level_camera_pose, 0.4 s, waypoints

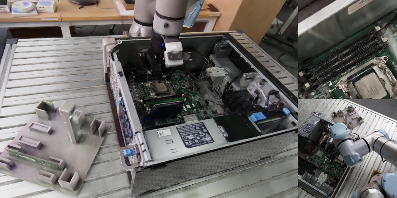R 78 407 475, 0 100 0, 97 0 -24, 23. Camera 489, 10 73 68, 99 -13 0
R520602369500600500597500476023

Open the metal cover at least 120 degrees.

R519605369500600500600500504024
